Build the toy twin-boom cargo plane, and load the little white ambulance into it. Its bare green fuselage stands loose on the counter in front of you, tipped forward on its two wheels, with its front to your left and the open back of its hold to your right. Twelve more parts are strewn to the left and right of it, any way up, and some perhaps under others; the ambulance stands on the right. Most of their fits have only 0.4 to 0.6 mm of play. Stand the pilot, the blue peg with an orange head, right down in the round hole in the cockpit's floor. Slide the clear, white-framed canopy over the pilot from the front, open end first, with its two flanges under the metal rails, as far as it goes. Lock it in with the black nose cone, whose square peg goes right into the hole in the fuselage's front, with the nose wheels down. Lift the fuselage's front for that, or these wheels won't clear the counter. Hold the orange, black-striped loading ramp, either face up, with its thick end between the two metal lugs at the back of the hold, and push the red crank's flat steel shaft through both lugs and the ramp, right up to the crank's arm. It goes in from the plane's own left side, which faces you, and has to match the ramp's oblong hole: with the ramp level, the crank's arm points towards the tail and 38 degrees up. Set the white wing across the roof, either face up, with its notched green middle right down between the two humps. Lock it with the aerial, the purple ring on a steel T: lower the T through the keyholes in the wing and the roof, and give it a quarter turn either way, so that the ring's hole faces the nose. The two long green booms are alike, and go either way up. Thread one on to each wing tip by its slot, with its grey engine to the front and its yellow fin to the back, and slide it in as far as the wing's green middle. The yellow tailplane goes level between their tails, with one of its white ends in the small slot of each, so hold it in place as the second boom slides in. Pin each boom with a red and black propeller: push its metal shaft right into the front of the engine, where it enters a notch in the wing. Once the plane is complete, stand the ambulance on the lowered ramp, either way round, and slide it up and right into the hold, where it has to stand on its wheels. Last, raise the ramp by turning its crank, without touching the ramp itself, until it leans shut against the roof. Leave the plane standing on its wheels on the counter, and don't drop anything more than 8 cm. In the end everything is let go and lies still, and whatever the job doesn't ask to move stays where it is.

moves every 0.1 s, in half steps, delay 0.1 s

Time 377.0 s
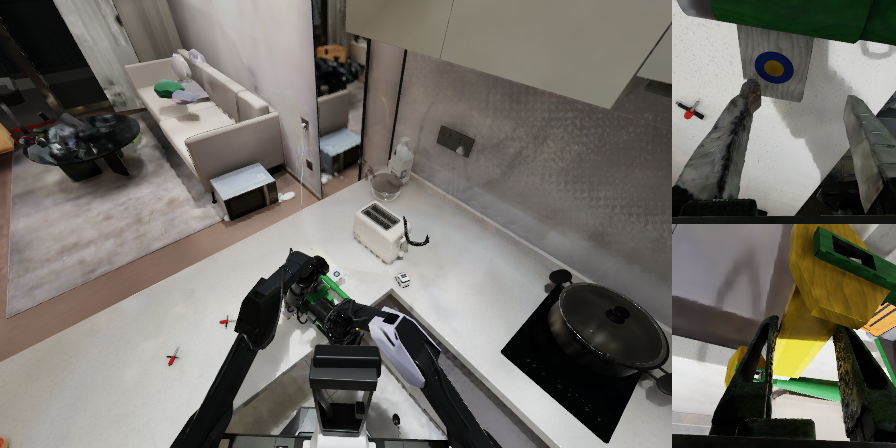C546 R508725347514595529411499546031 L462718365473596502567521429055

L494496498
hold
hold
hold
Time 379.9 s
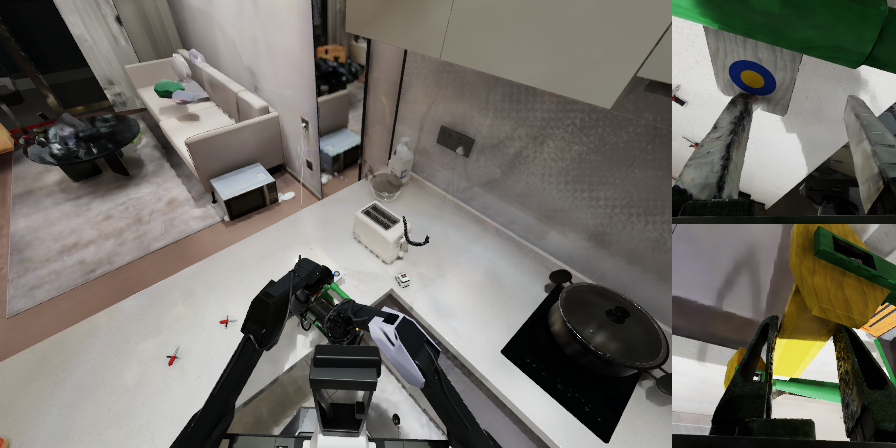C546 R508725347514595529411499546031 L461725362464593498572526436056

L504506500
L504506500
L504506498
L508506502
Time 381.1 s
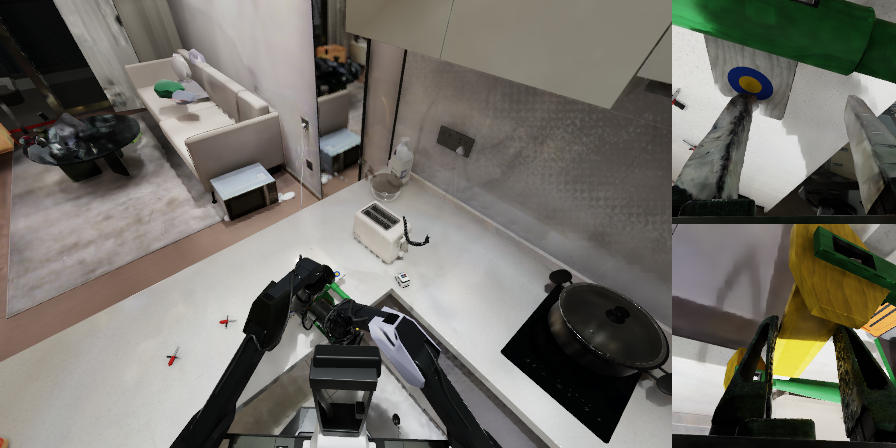C546 R508726347514595529411499546031 L463725363465594499572526436056

L506506502
L506506502
L506506504
L506506504
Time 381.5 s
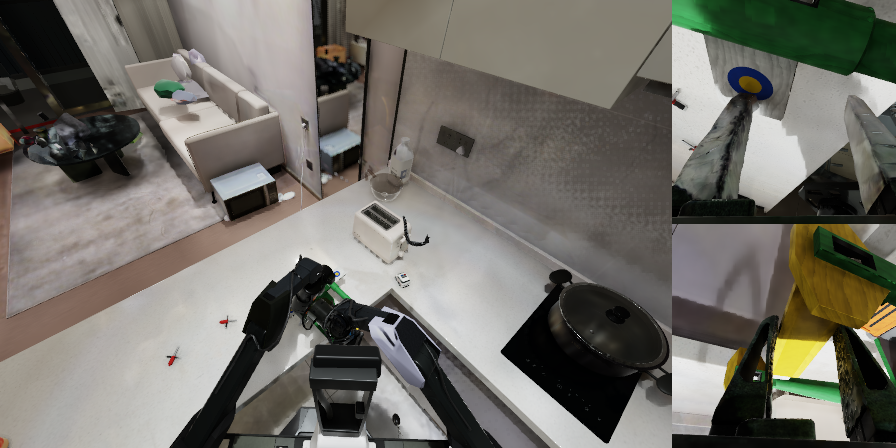C546 R508726347514595529411499546031 L463725363465594499572526436056

L506506502
L506506502
L506506502
L506506502
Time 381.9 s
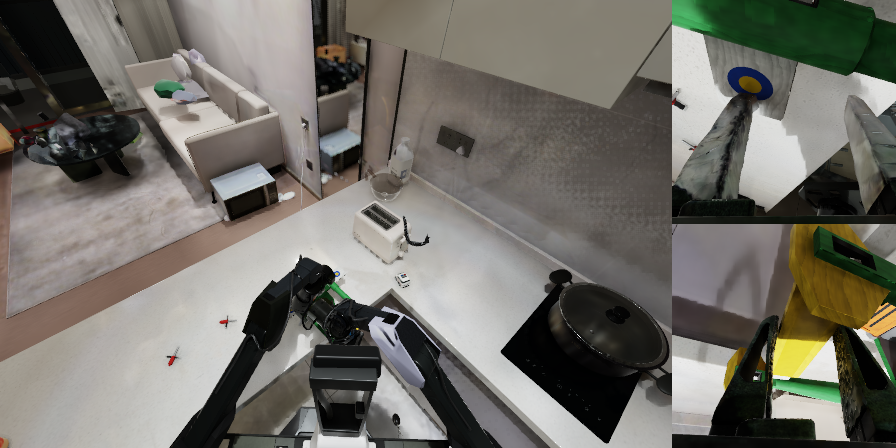C546 R508726347514595529411499546031 L463725363465594499572526436056

L506506504
L510506505
L513506509
L513506509504502496500
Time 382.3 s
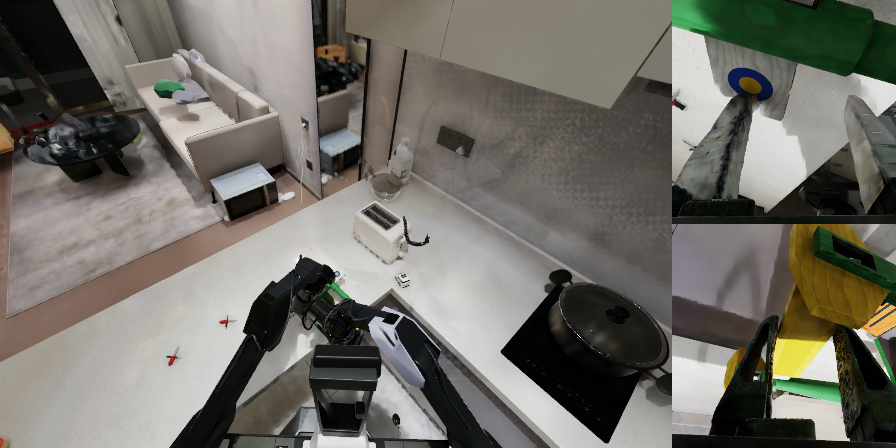C546 R508726347514595529411499546031 L463725363466594500572526436056

L508506506
L506506504
L506506504
L506506504
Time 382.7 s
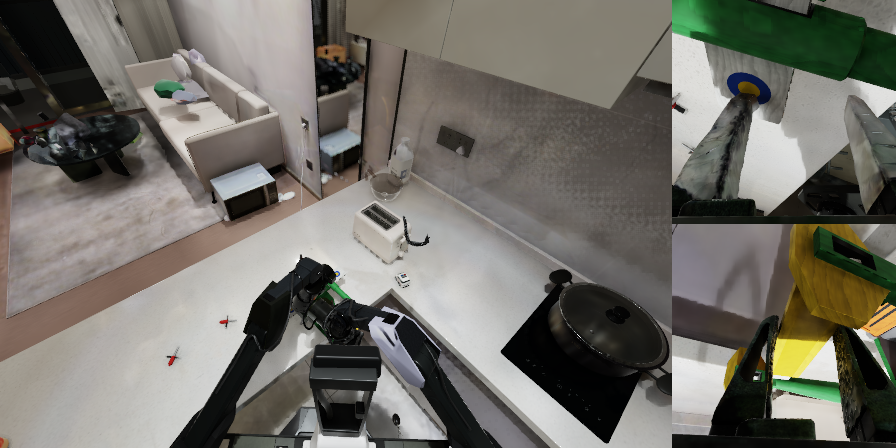C546 R508726347514595529411499546031 L464725363466594500572526436056

L506506504
L506506504
L506506504
L506506504
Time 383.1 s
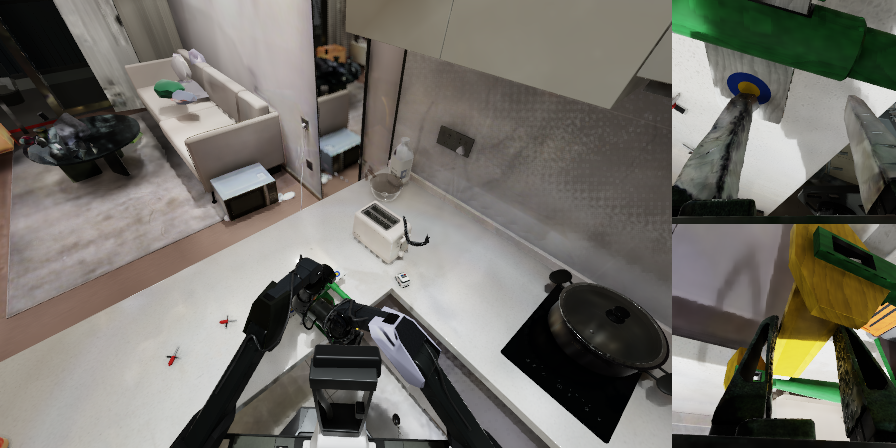C546 R508726347514595529411499546031 L464725363466594500572526436056

L506506504
L506506504
L506506504
L506506504
L506506504
L510506507
L515504511
L515506509504502496500
L508506506
L506506506
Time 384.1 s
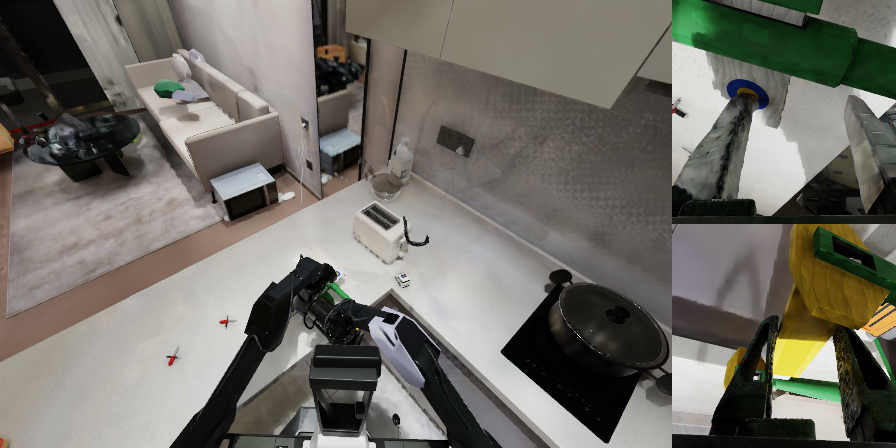C546 R508726347514595529411499546031 L465725364468595502572526436056

L506506504
L506506504
L504506502
L504506502
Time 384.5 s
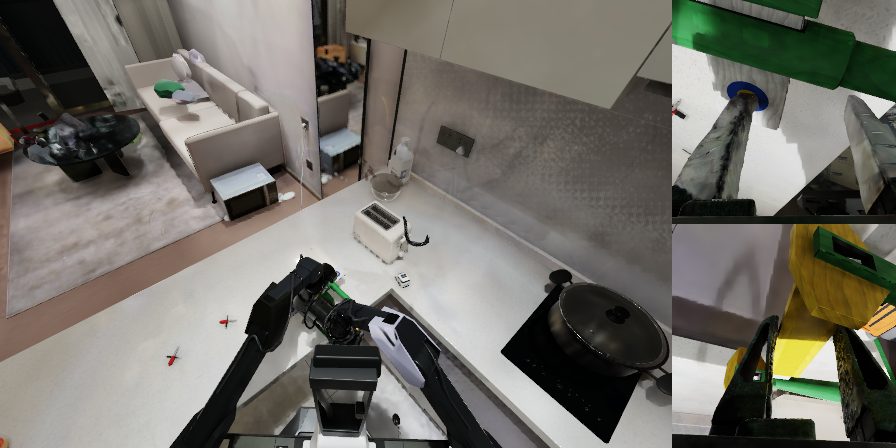C546 R508726347514595529411499546031 L465725364468595502572526436056

L504506502
L504506502
L504506502
L504506504
L504506504
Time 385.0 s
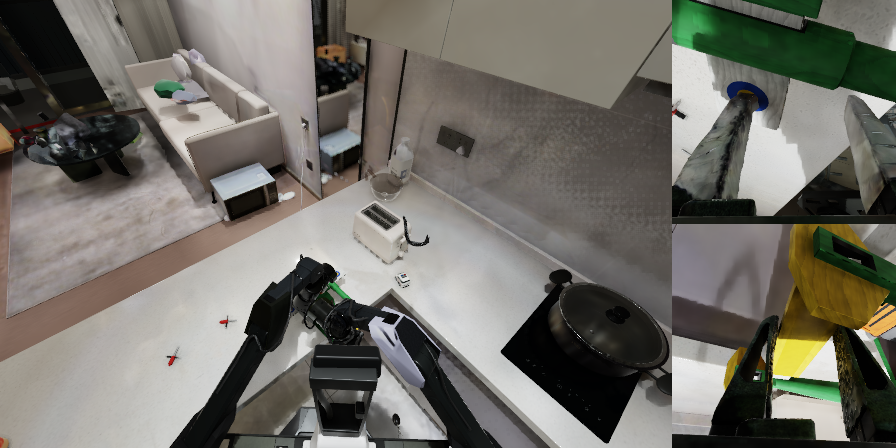C546 R508726347514595529411499546031 L465725364468595502572526436056

L504506502
L504506502
L504506502
L506506506
L510504507
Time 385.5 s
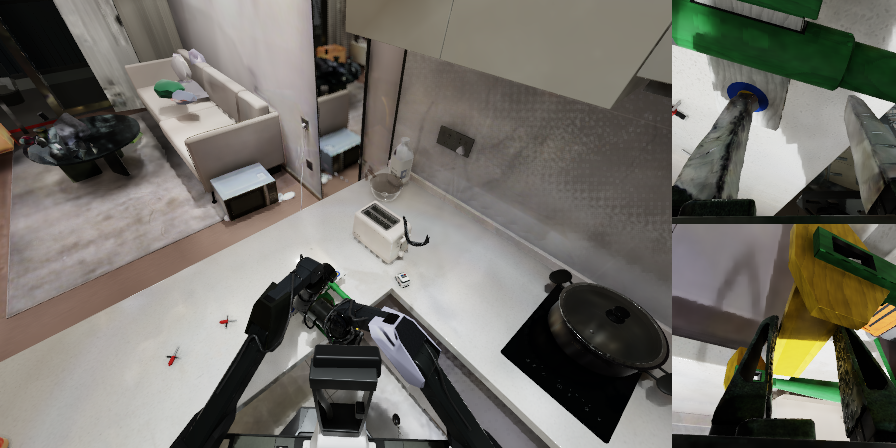C546 R508726347514595529411499546031 L465725365468595502572526436056

L510506507504502498500
L508506506
L508506506
L508506506
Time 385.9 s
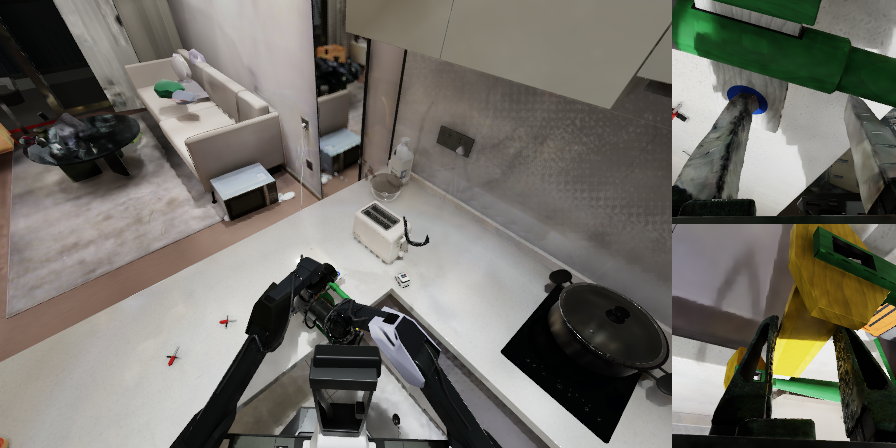C546 R508726347514595529411499546031 L466725365468595504572526436056

L506506504
L502506502
L504506502
L502506502
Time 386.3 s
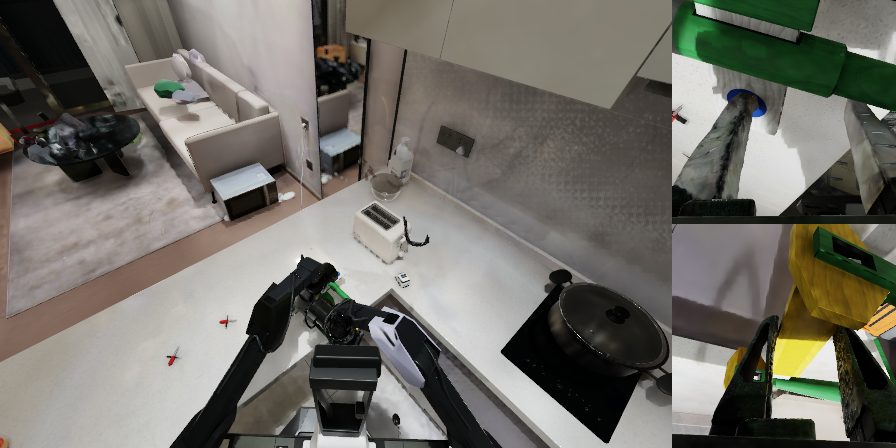C546 R508725347514595529411499546031 L467725365469595504572526436056

L502506502
L502506502
L502506502
L502506502
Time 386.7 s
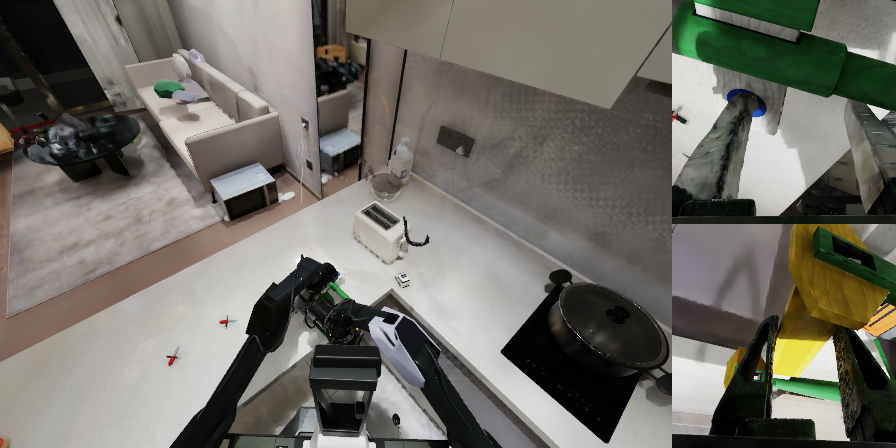C546 R508725347514595529411499546031 L467725365469595504572526436056

L504506502
L504506502
L502506502
L502506502
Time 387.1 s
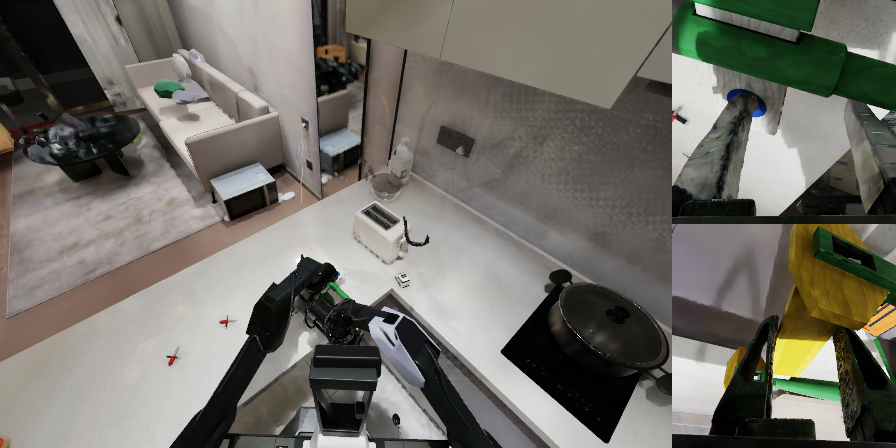C546 R508725347514595529411499546031 L467725365469595504572526436056

L502506502
L504506502
L504506502
L502506502
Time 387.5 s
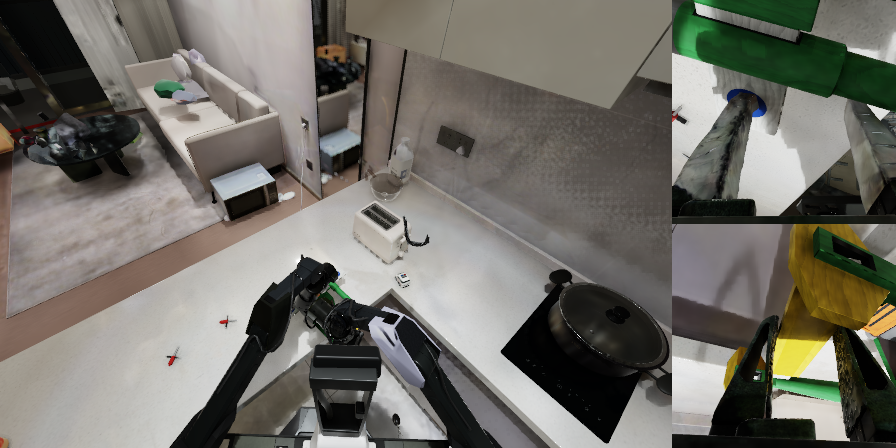C546 R508725347514595529411499546031 L467725365469595504572526436056

L502506502
L502506502
L502506502
L504506502
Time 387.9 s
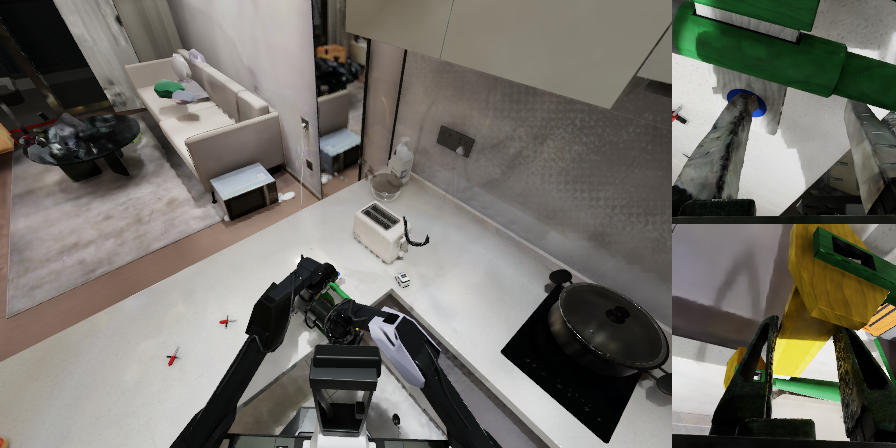C546 R508725347514595529411499546031 L467725365469595504572526436056

L502506502
L502506502
L502506502
L502506502
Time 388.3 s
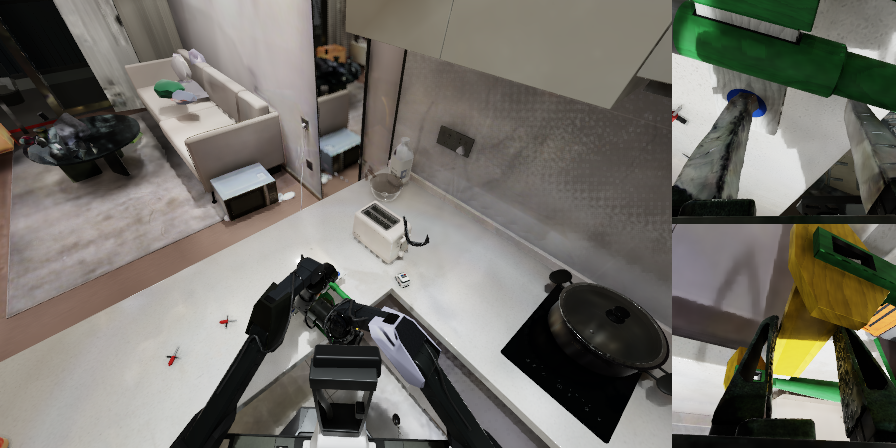C546 R508725347514595529411499546031 L467725365469595504572526436056

L502506502
L502504500
L500504498
hold
hold
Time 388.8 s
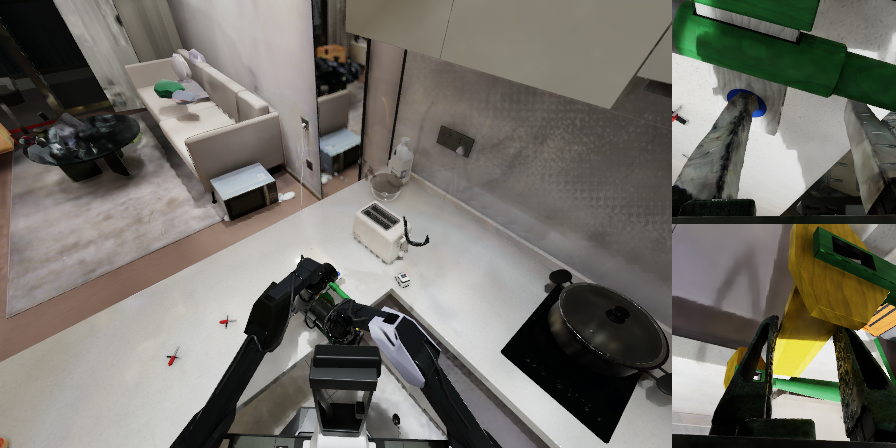C546 R508725347514595529411499546031 L467725365469595505572526436056

hold
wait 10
L498502502498504496500
L496498504498504494500
L482486495498506508500
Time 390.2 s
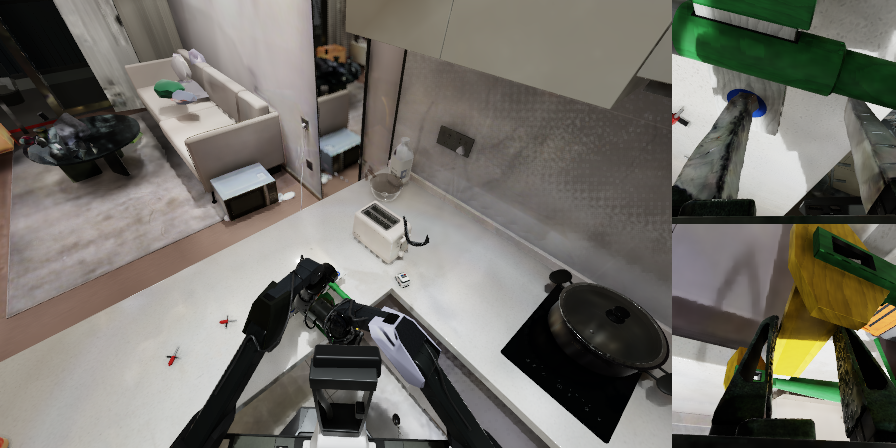C546 R508725347514595529411499546031 L467725365470595505571525434056

L482486495499506510500
L486488497500504508500
L490488501
L492488500
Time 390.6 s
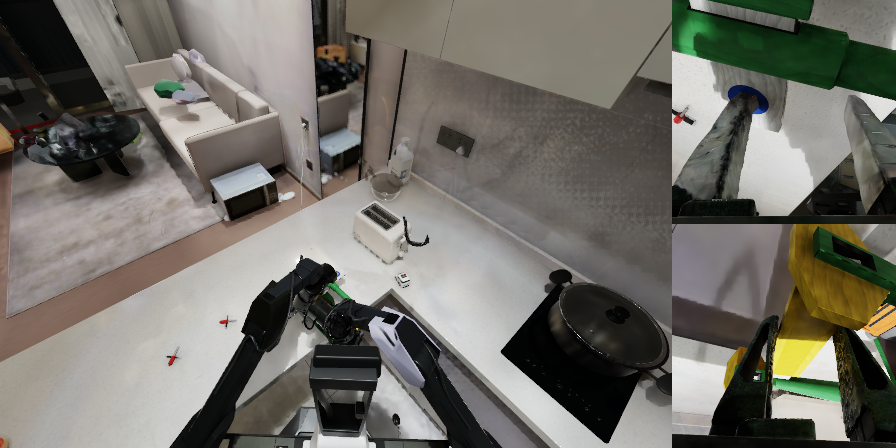C546 R508726347514595529411499546031 L465725365468595505569526432056

L490488501
L492488500
L494490502
L496490502
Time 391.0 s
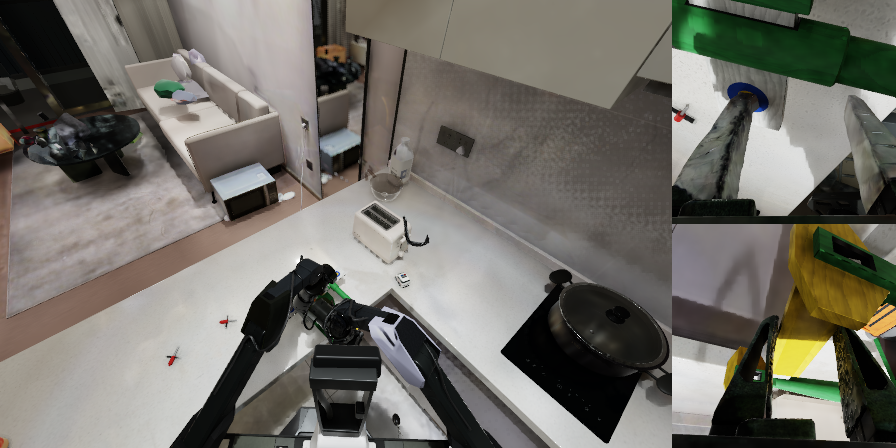C546 R508726347514595529411499546031 L465725364467594504568527432056

L496492502
L498494502
L500496502
hold
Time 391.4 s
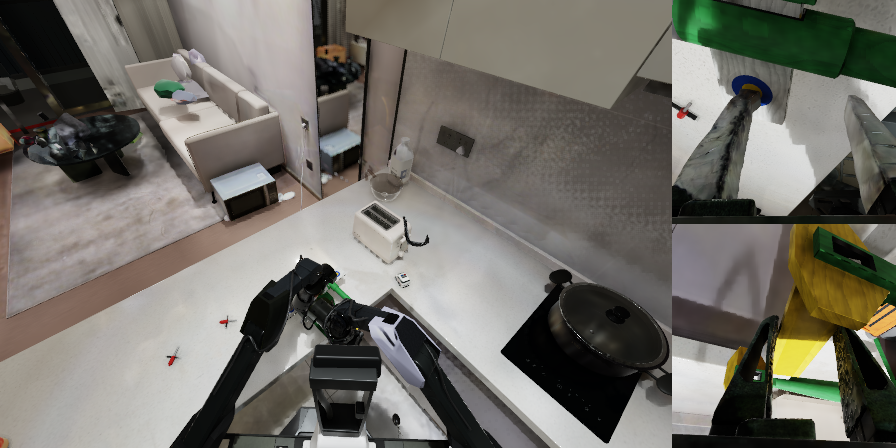C546 R508726347514595529411499546031 L465724364467594505568527432056

hold
hold
hold
L498498502496500496500
L498496502494502492500
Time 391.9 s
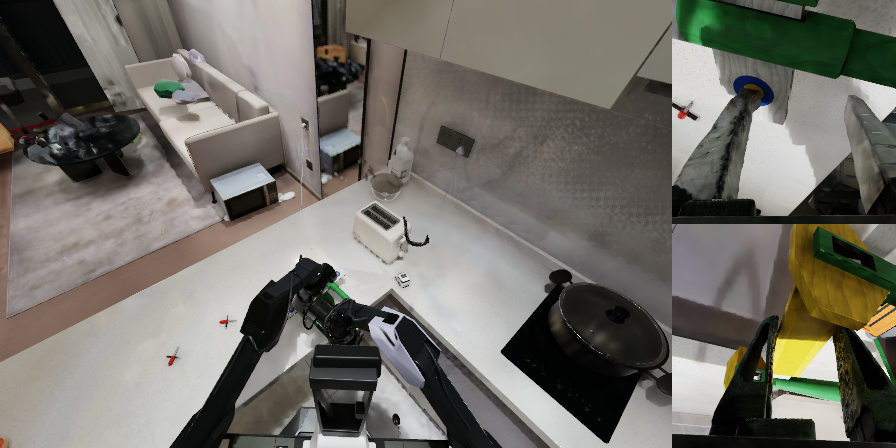C546 R508726347514595529411499546031 L465723364468594505568527432056

L486490499492504496500
L473482492490506501500
L476476495490508495500
L480472503491506485500
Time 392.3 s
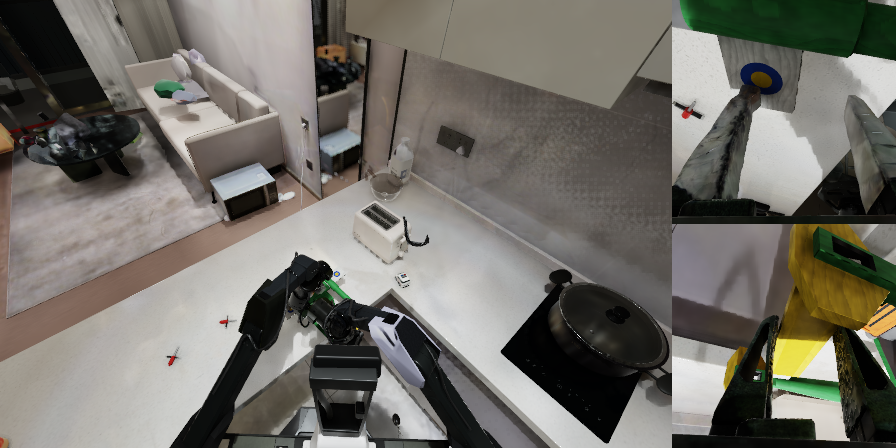C546 R508726347514595529411499546031 L462721364469595501565521427056

L486478507495502486500
L490484507500498492500
L498492502
hold
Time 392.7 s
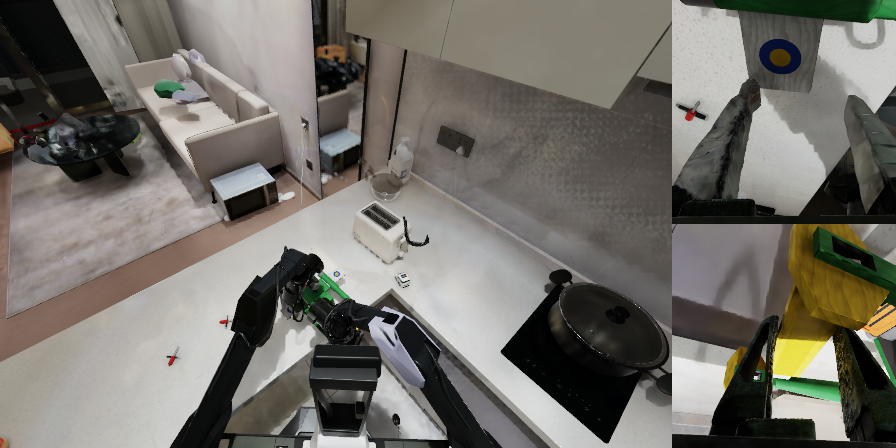C546 R508726347514595529411499546031 L460718365476597498565515426056

hold
hold
hold
hold
hold
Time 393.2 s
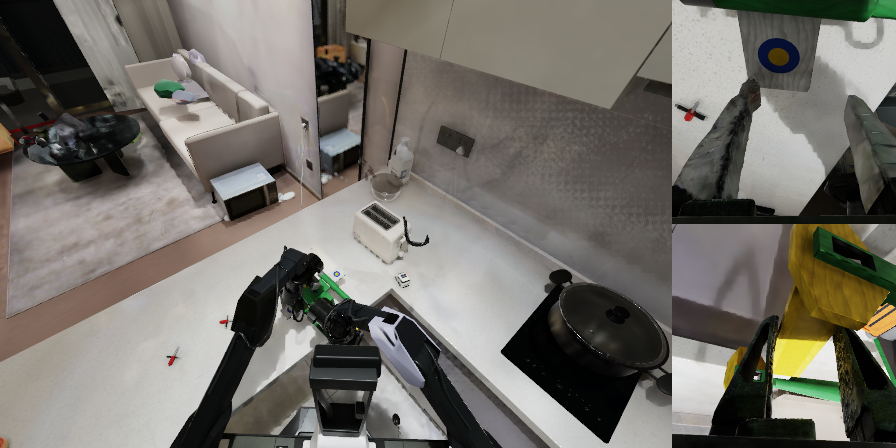C546 R508726347514595529411499546031 L460718365476597498565514426056

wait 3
L500506498
L500510498498498500500
L498522496496496504500
L498532496494496508500
L498540494493496510500
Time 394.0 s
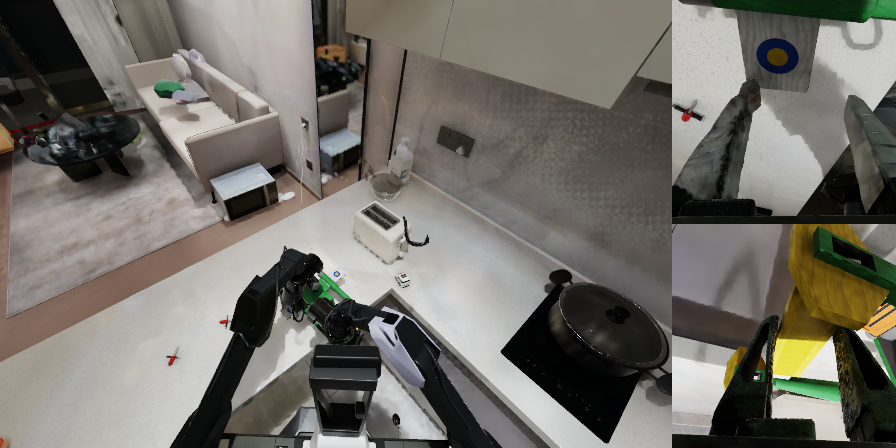C546 R508726347514595529411499546031 L460719364476597497566514427056

L500540494493498510500
L508532494501494510500
L514526491505490514500
L527522484511484513500
